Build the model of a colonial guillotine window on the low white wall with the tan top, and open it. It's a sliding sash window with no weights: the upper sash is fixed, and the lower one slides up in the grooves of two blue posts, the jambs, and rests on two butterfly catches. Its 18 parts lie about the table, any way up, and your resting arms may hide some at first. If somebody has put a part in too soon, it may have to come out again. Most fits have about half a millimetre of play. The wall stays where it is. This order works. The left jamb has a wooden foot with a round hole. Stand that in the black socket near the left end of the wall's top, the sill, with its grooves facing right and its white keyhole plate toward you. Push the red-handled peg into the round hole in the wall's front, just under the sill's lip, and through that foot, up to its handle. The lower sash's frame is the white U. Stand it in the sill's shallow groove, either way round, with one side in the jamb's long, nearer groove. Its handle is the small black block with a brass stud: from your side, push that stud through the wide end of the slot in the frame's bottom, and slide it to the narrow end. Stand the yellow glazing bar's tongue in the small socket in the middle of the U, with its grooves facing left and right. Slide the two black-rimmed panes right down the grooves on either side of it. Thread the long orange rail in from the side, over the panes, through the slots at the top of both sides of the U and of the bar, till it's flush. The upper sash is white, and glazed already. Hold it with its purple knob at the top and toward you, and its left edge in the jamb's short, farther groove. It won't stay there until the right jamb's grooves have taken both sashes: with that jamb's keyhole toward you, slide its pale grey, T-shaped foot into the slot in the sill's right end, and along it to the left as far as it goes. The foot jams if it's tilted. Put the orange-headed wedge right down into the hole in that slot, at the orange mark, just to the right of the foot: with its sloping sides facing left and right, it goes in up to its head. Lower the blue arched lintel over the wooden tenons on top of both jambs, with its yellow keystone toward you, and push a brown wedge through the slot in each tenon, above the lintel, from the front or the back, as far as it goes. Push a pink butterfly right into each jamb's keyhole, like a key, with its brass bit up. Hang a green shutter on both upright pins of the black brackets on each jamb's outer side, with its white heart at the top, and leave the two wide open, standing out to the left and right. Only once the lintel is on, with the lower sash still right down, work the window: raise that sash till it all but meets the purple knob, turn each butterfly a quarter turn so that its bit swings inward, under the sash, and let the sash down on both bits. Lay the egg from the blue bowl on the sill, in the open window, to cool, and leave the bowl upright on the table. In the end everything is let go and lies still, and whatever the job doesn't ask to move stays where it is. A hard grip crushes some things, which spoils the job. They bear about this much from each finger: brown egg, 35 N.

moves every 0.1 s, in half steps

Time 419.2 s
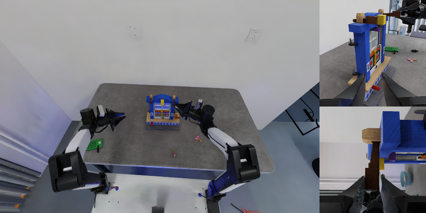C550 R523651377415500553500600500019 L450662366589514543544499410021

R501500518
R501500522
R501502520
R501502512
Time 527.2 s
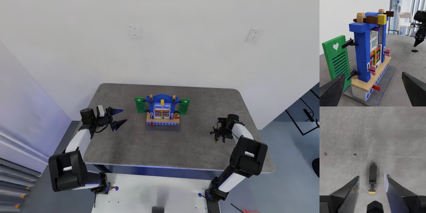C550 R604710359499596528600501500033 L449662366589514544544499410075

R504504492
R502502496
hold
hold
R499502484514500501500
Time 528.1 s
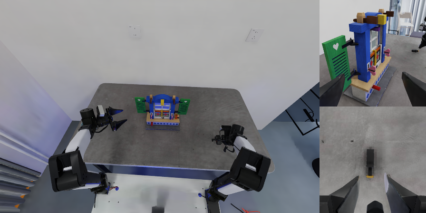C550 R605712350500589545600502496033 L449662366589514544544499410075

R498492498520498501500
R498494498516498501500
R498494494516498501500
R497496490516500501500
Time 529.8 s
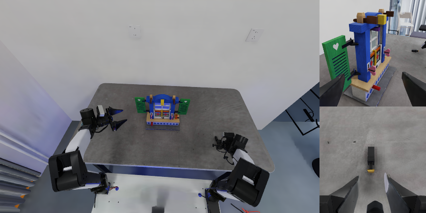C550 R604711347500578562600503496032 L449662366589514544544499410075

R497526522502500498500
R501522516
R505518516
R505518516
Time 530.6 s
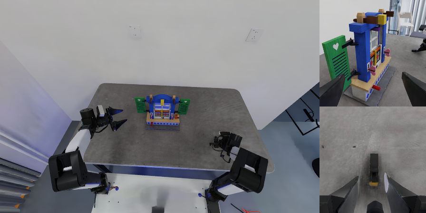C550 R604718353501578563600501498032 L449662366589514544544499410075

R506514508
R504514508
R504510508
R504504506
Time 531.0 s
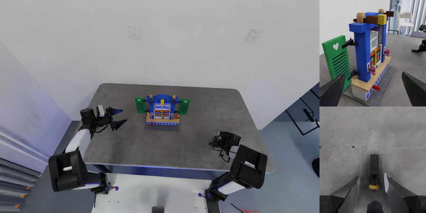C550 R604720354501578563600501497032 L449662366589514544544499410075

R506504504
R506502502498502500468
R504502500498502500468
R504502498498502500483
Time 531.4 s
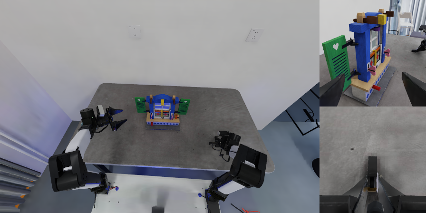C550 R604720355501578563600501497012 L449662366589514544544499410075

R502504496498502500490
R502504498498502500490
R502504498498502500490
R502502498
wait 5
R500482498 L525508487512508505460
R500462498 L551514473526516509460
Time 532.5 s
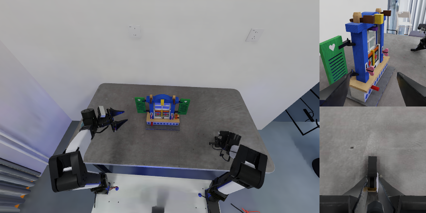C550 R604719354501579562600501497012 L451663365589514542543501410062

R474450497498490504490 L558516469535518510469
R448450495498480508490 L553512473537514510488
R442464493497478510490 L539508480528510509500
R438468493497476510490 L537508482526510509500
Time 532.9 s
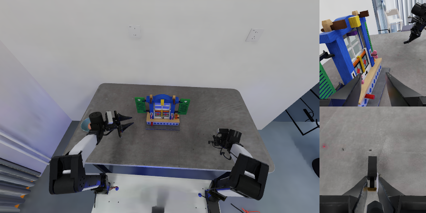C550 R597711352493581558600505504012 L462666359593512534530523408032

R429466492497474510490 L541510478526512509500
R431466492497474512490 L541512478526510507500
R431468492497472512490 L541512478526510507500
R425468490497470512490 L543510478528512509500
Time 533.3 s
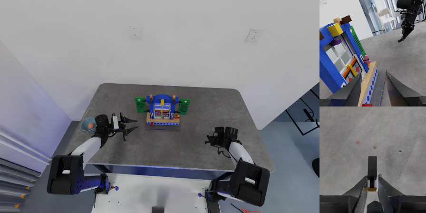C550 R585706350479583552597513518012 L471668354596511527521538410032

R429468492497472512490 L539510480526512509500
R431466490497474512490 L541512480526510507500
R427464488497472512490 L545514478528512507500
R431466490497474512490 L539512480526510507500
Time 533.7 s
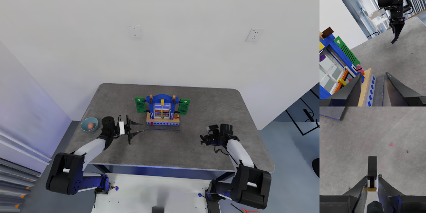C550 R572702348466583544592521533012 L479670349597511520511554416032

R429466490497474514490 L539512478526510509500
R427464488497472514490 L543514478526512509500
R431466488497474514490 L539514480524510507500
R431466488497474514490 L541516478524510507500
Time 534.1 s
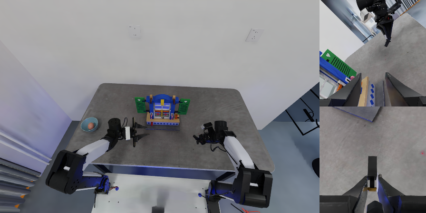C550 R560697346454582534585529545012 L488672345598513514501567425032

R425466486495472514490 L545514476528512509500
R431466488497474514490 L539514480526512507500
R431466488497474514490 L539514480524510507500
R427464486495472514490 L543514478526510507500
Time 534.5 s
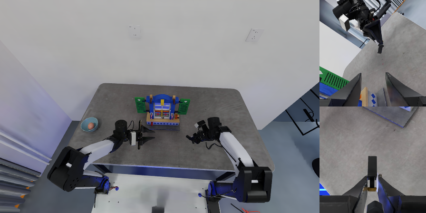C550 R548692344444580522575537556012 L496675340598516507492578437032

R431466486497474514490 L539512480524510507500
R431466486495476514490 L520508491514504505500
R427464486495474516490 L506504500506500502500
R433464486495476516490
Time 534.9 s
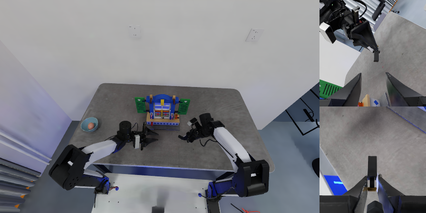C550 R535687341436577509562544565012 L500676338598517505488583445032

R433464484495476516490
R435464485495476514490
R439468485495478514490
R457476488497484512490
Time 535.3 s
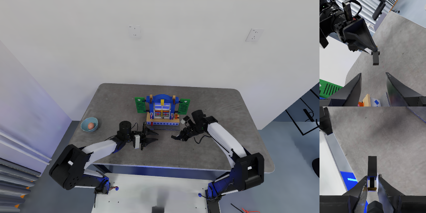C550 R525682339431573497551551570012 L500676338598517506488583445032

R463478490499486510490
R466478492499486510490
R468478492499486510490
R474482493501490510490
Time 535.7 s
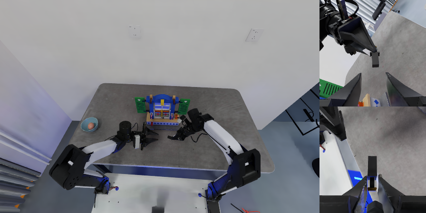C550 R520680338430571491545554571012 L500676338598518506488583445032

R478482493501490510490
R478482495500492508490
R478482495500492508490
R478484495500492508490
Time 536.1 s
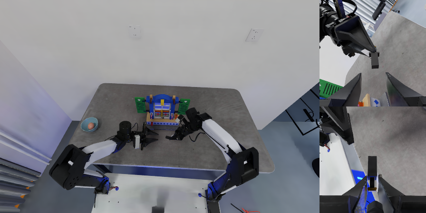C550 R517679337429569488541555573012 L500676338598518506488583445032

R482486495500492508490
R486486495500494508490
R490488497502496506490
R492490498502496506490
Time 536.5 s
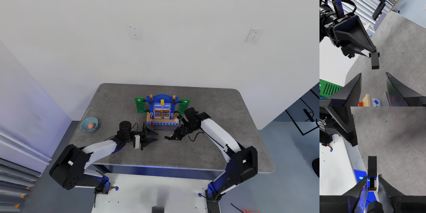C550 R516679337429569486540556573012 L500676338598518506488583445032

R494490500502496506490
R494490500502496506490
R494490498502498506490
R496492498
R496494500
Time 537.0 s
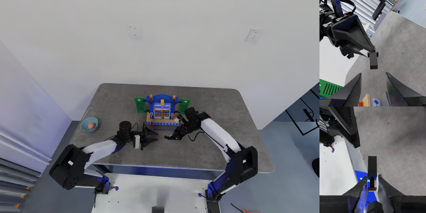C550 R515678337427567486538556573012 L500676338598518506488583445032

R498496500
hold
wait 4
L516502499
L530504500498500498500
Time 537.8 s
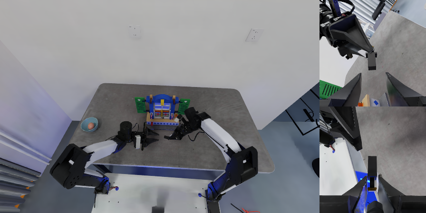C550 R515677337427567486538556574012 L501677338598518506488583445032

L524502501
L522498505
L522498503
L522500503498498498500
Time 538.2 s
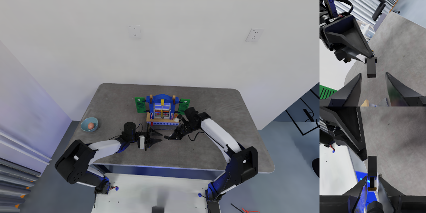C550 R515677337427567486538556574012 L506678337598517505488582445032

L518500503
L510498503
L510498503
L514498503
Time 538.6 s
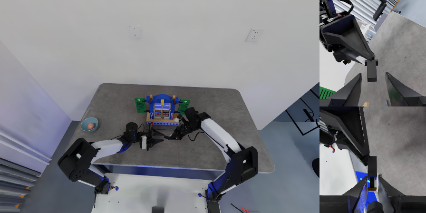C550 R515677337427567486538556574012 L508678338598517506489582444032

L516500503
L514500501
L508500502
L504498502
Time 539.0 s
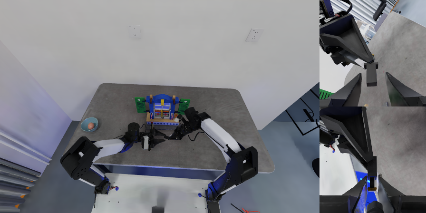C550 R515677337427567486538556574012 L511678338598517506489582444032

L500498502498500498468
L500496502498500498468
L500498500498500498483
L500500500498500500488
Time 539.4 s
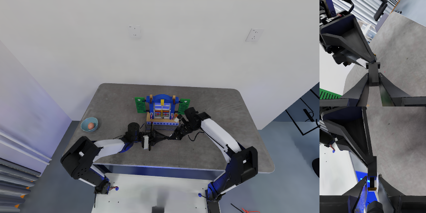C550 R515677337427567486538556574012 L511678338599516506490582444013

L500500500498500500488
L500500500498500500488
hold
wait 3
R500500500500500500514
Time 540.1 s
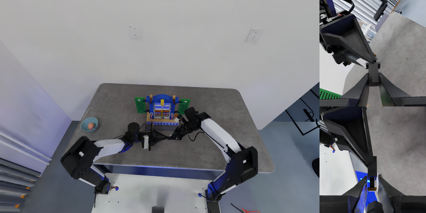C550 R515677337427567486538556574013 L511678338599516506490582444012

R500500500500500500514
R500500500500500500511
hold
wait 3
R512490501
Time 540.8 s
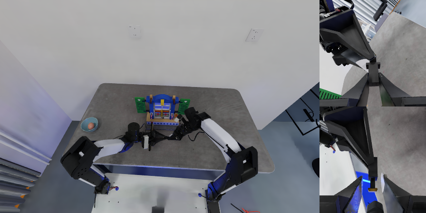C550 R515677337427567486537556574024 L511678338598516506490581443012

R524480505
R530474502
R532474500
R534480506510502505500 L501506510494488496490
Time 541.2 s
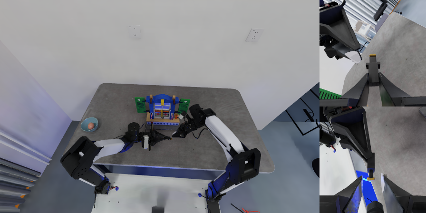C550 R521672339426567488538555574024 L511678338599516506491582443012

R539486516523508513500 L499512522486474493490
R541488524531512516500 L500516530479464489490
R540488528533512516500 L500514534477462487490
R537488526535512516500 L500512532475462487490
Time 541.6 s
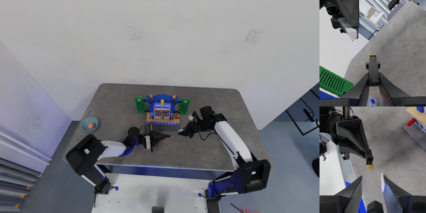C550 R529670342421560507541545579024 L511682343596512524507575434012

R537486526535512516500 L498512532475462487490
R540484528535514516500 L496514534475462487490
R540484528535514516500 L496514534477462487490
R540484528535512516500 L496514532477462487490
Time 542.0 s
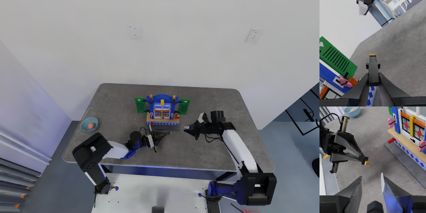C550 R538667347417549527546531583024 L511685348590511543527564428012

R540484528535512516500 L496514532477462487490
R541484526535512514500 L494516532475460487490
R542482528535514514500 L494516532477460487490
R542480528535514516500 L494514532477460487490
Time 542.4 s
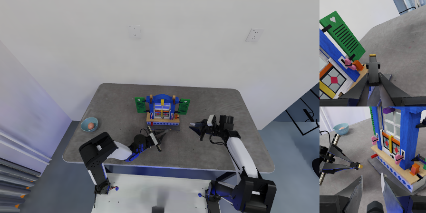C550 R546665352417533544552517584024 L511688353578513561548551429012

R542480528535514516500 L494514532477462487490
R541478524535512514500 L492518532477462489490
R543478520535512514500 L492522530475462489490
R527484511522508509500 L491522528475462489490
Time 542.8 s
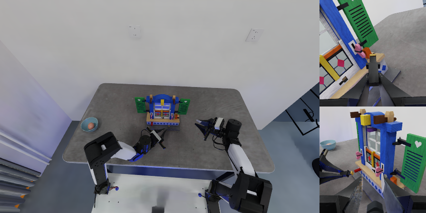C550 R554662356419515557558504582024 L510690359563517575566538436012

R508488506510502505500 L491522528475460489490
L491524528475460489490
L490526529477460489490
R500504500 L489526527477462489490
